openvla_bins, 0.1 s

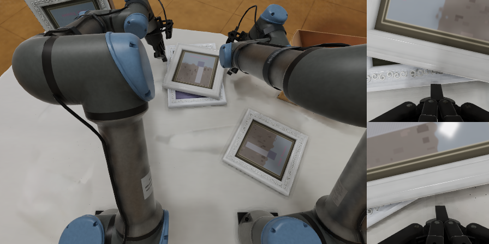R 217 -231 875, -25 35 90, 43 -79 43, 0. L -91 -304 909, 27 46 84, -4 88 -47, 0. Camera 745, -1 -43 -91

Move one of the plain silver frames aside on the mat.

126 128 129 128 128 128 0 130 129 129 128 128 128 0
